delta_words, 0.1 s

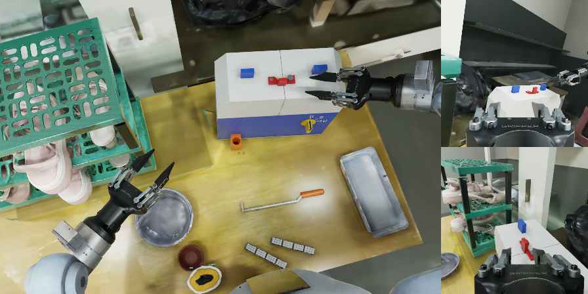R 209 805 376, -88 40 26, 29 0 96, 36. L -123 775 194, 59 14 80, 81 -20 -56, 53. Camera 1178, 0 96 27, 100 0 0

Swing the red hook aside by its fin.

R left 21 down 21 away 14 tipright 1 close 2 L right 27 up 5 away 25 cw 2 tipright 1 close 1
